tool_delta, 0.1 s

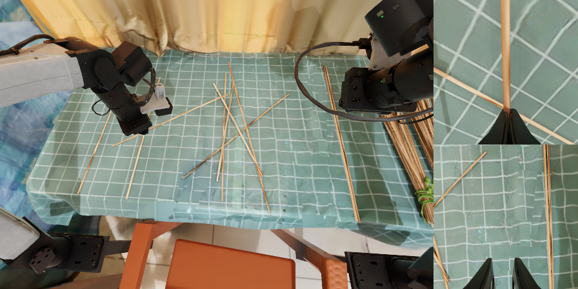R 253 320 246, 5 89 45, 100 -1 -10, 17. L -220 472 275, 3 100 1, 50 -1 -86, 3. Camera 542, -3 90 43, 100 3 0

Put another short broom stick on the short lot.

R500500500500500500501 L438487488505506455497
